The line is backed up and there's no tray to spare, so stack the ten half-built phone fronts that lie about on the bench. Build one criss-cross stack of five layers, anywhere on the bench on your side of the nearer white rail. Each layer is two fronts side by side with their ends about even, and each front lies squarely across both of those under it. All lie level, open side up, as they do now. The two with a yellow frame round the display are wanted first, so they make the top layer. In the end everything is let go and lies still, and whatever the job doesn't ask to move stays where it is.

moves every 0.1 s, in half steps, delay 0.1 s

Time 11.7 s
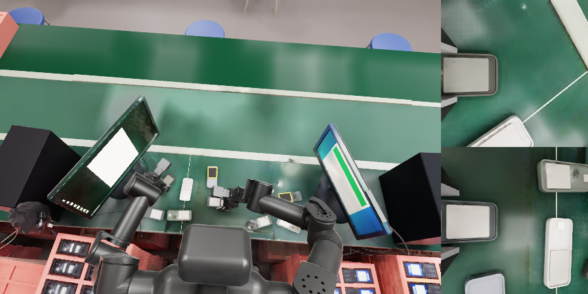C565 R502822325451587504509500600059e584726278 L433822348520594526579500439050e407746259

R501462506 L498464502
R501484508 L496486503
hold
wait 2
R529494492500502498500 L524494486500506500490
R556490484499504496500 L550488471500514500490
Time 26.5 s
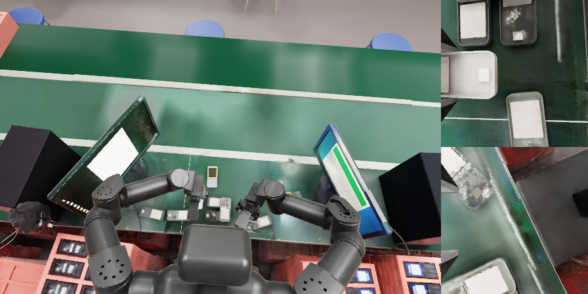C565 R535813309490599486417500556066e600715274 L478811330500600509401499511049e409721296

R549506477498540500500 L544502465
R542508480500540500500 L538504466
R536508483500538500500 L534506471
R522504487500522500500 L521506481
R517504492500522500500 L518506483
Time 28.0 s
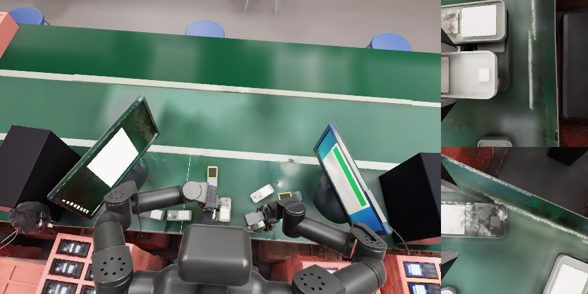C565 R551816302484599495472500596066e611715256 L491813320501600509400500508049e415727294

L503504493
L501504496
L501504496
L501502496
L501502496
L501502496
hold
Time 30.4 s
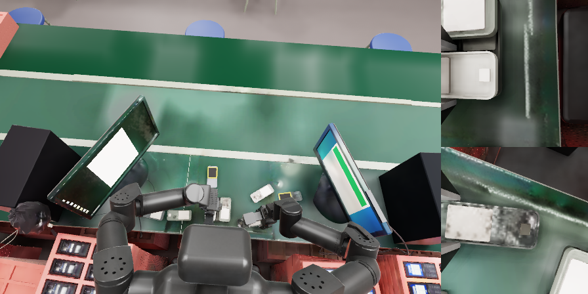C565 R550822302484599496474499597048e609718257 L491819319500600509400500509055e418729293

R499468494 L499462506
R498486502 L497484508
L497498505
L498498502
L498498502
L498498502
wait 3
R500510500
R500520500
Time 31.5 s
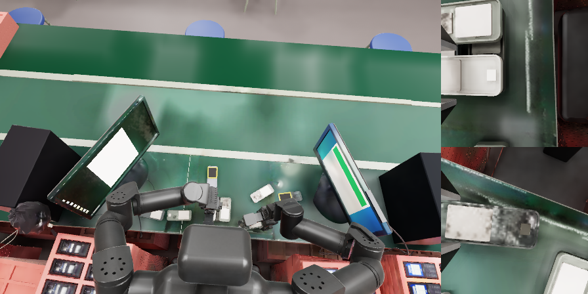C565 R550818302484599496474500597048e610717256 L491815320501600509400500509055e416728293

R500524498
R500520498
R500514498
R500510500
R498506500500500500522
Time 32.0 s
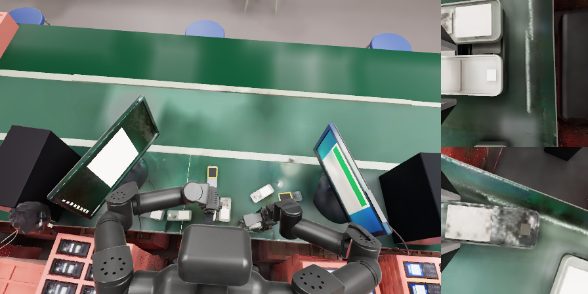C565 R550822302484599496474500597048e609718256 L491815320501600509400500509055e416728293

R498504500500500500523
R500502498500500500519
R502502500500500500506
hold
hold
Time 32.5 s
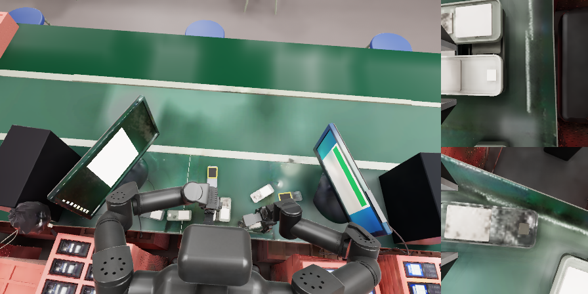C565 R549822302484599496474500597069e609719256 L491815320501600509400500509055e416728293

hold
R488488498500504500500
R477476495500508500500
R469474494500506502500
R471482496500506502500
R475488495498506502500
R477490497
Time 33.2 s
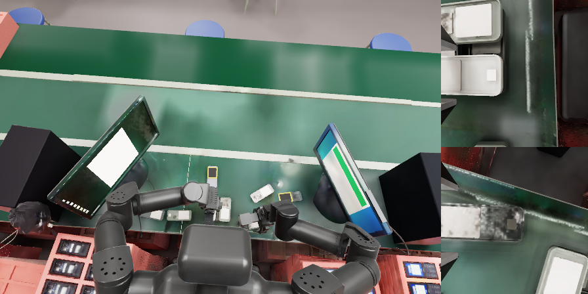C565 R545818301483599496480500598070e608719257 L491815320501600509400500509055e416728293

R484490498500504500500
R486492498
R486494498
R488494498500502502500
R488494498
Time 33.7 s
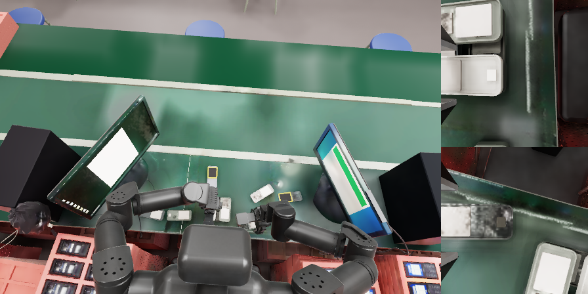C565 R542817300483599497483500599070e607720257 L491815320501600509400500509055e416728293

R488494498500504500500
R490496499
R492496499
R496498501
hold
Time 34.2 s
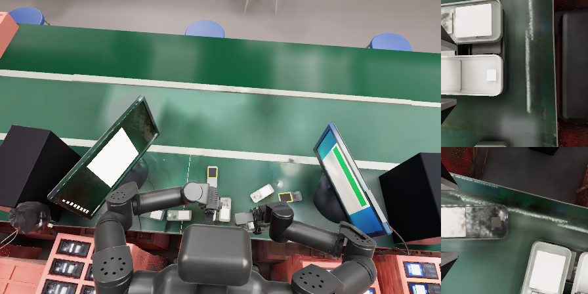C565 R541816300484599497485500599070e606722257 L491815320501600509400500509055e416728293

hold
R492510501
R488524500
R490532499500498502500
R493532497
R500526498
R500518498
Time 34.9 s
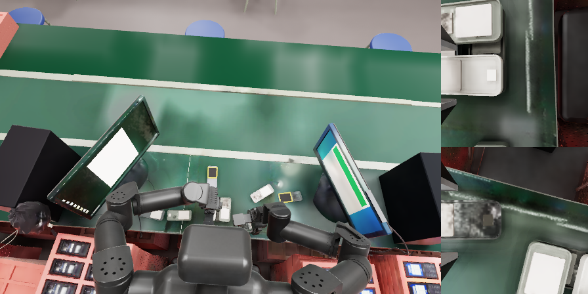C565 R538822300482598497484500599070e604724258 L491815320501600509400500509055e416728293

R500510500500500498460
R500504500500500498460
R500502500500500500468
R502500500500500500482
R502500500500500500482
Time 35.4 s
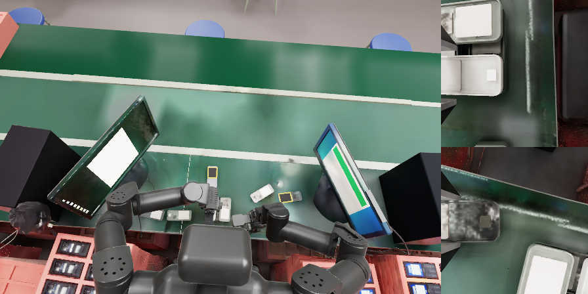C565 R538824300483598497484500599047e604725258 L491815320501600509400500509055e416728293

R502500500500500500482
R502476500
R500454500
R499464504
R499486504
hold
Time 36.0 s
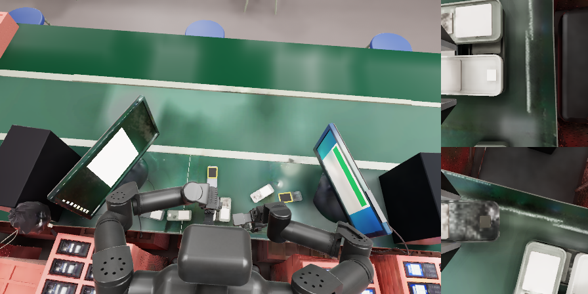C565 R539818300483598497484500599047e605723258 L491815320501600509400500509055e414728293

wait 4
R483484510 L469496498498490500500
R469470521500502500490 L441492496496480501500
R465468523 L437496495496480501500
R465476523500504502490 L438498491496480501505
R465482525 L432498490494478501505
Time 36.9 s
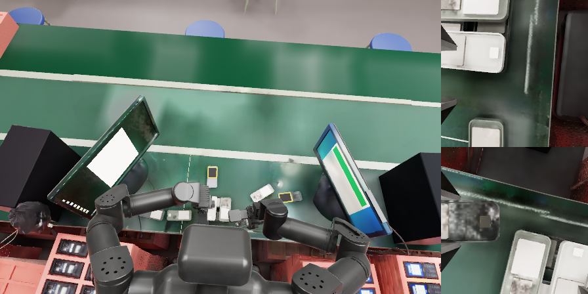C565 R533813303483598497486500599047e602723262 L480813319500600507400500495056e406726289

R460482528502504500490 L422500489494476501500
R464486527502506500490 L422500491494474499500
R460488528 L424502489494472499500
R466492527500504500490 L428502490496474501500
R466494527500506500490 L430502488496474499505
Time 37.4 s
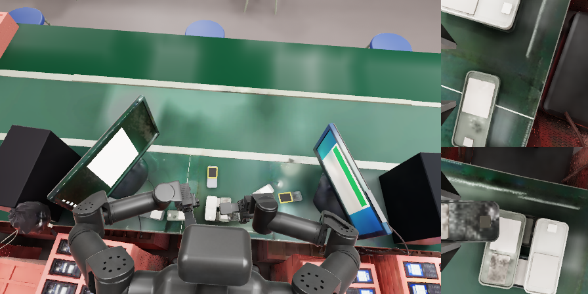C565 R524809310483598498489500599047e595726268 L462812318499600503404500472059e392723282

R463494525500506500490 L426502490493472497505
R469496521 L436504491494476499500
R467496523500504500490 L436504493496474501500e466490462
R467498527500508500490 L434504489496468499500e464488459
R473498520 L448506489496476499500
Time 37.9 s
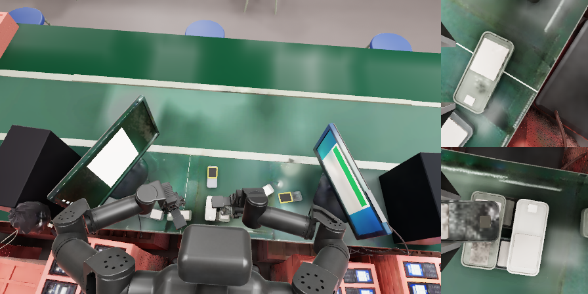C565 R517809315483598499494500600047e588728272 L447812317501600499412500452063e383719275

R474500518500504500490 L448506489494476499506
R469502523500506498490 L442506490493466495506
R463500525500506500490 L430508492495462497500
R467500523500508500490 L434508491495462497500
R473502522500508500490 L444508490493462497500
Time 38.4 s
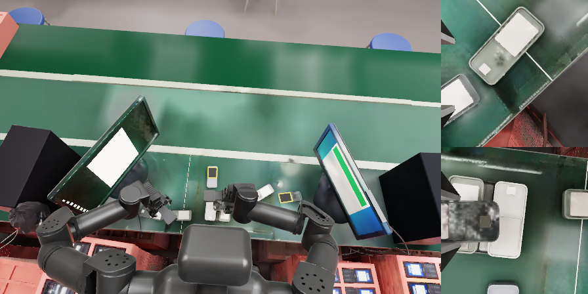C565 R509808320483599500498500600047e580730276 L433813316505600496430501429068e376714268

R472502518500506500490 L450508491493466497500
R484502512 L469506492498478498500
R487502510502504500490 L473506496498478498500
R490504512502506500490 L479506493497476496500
R487504510 L475506495497478496500
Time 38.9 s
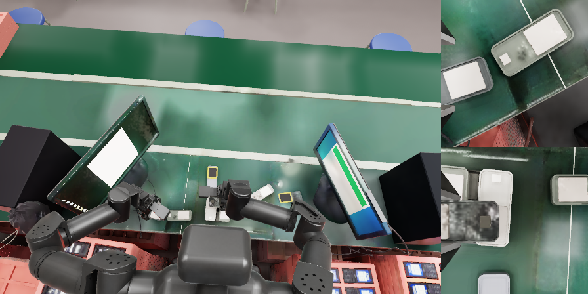C565 R504809323483599501503500600047e574731278 L424814315510599494450500413069e373711264

R493504505 L485506494498488498500
R495504505500504500490 L488506498498486498500
R493504505 L490506497498482498500
R490504503500504500490 L483504496500482498500
R492504503 L487504496500484498500
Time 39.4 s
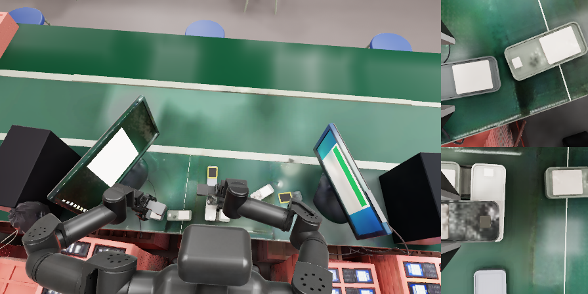C565 R502809325483599501505500600047e572732279 L420815314514599495464500407069e371710262

R496504503 L491504495498490498500
R497504505500504500490 L495504497498490498500
R495504505 L492506497500484498500
R494504503 L489506495500484498500
R496502501 L495504495498494498500
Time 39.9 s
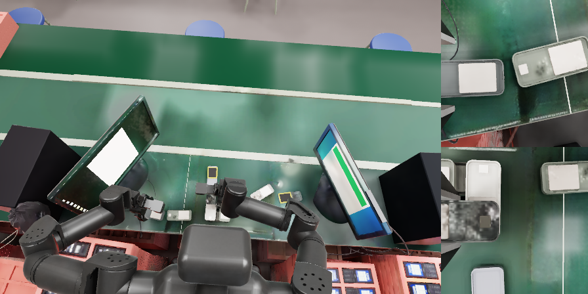C565 R501810326483599502508500600047e570733279 L418816314516599496478500403069e371709261

hold
hold
hold
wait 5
R502514500 L506512497
R502526498500502500490 L511524494500498500500
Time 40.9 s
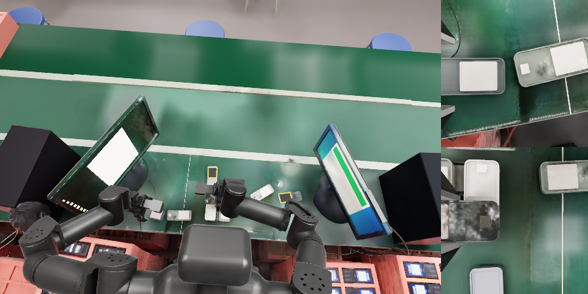C565 R501811326483599502508499600047e569733279 L418816314517599496478500403069e371709261

R501532496 L515532492
R498530498 L511534492
R500522500 L507526495
R500516500 L503518495
R500508500500500500514 L501510496500500500461
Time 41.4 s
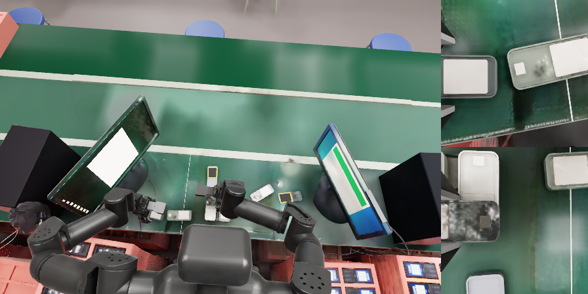C565 R501817325483599502509500600047e567735277 L421823313517599496479500402069e373713261

R500502500500500500510 L499504496500500500461
R498500500500500500508 L500502498500500500472
L500500498500500500482
L500500498500500500482
L500500498500500500482
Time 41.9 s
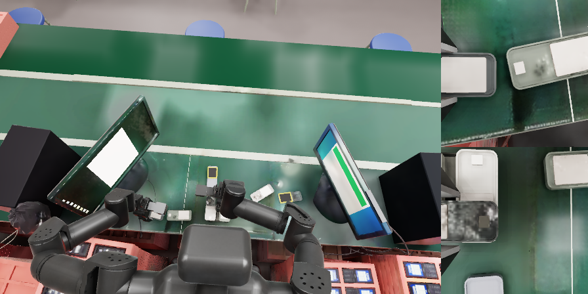C565 R501817325483599502509500600056e567735277 L421823313517598496479500402049e373713261

R502476500 L500478498
R502454500 L500454500
R499462504 L496464503
R499486504 L497484507
L499496504
L499498504
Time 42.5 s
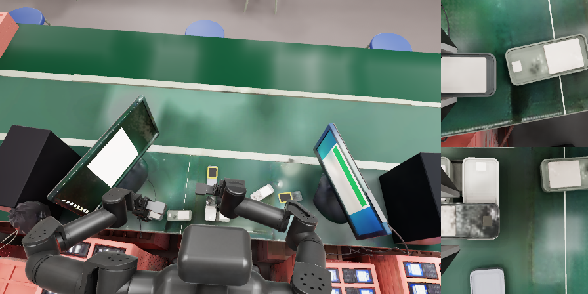C565 R501812325483599502509500600056e569733278 L421818313517598496478500402049e371710260

L499498504
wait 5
R525494506500494500500 L526486498
R552490513500490500500 L552474497500498500490
R563492517500492500500 L566470499
R561494516500490500505 L570476498502498498490
R563496513500488500505 L575480499
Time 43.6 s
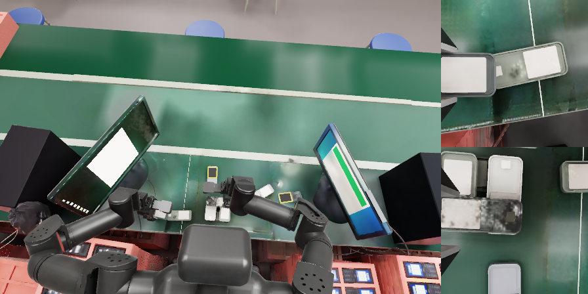C565 R510810327483598500503500600056e577730278 L429813312516599496481499402049e373712262

R569498516500488500500 L582482496
R546498512500492500500 L558490496
R546500512502494498500 L560492495500500498490
R550502511500490500500 L566492497
R563504515500488498500 L586490494500498498490
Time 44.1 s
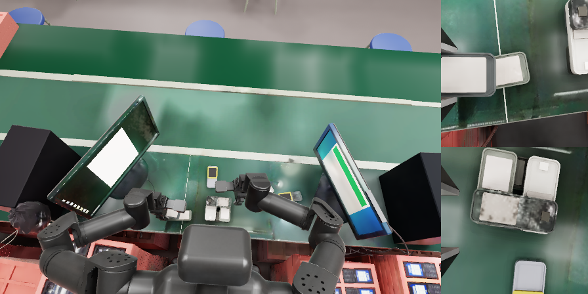C565 R522810330482598499493500600060e587725277 L443810312516599497482500402049e378719265

R544502512500494498500 L560494495e532536510
R540502510500494500506 L562494495
R544504510500490500506 L568498492
R559506514500490498500 L584496492500498498490
R538504511500492498500 L560496495
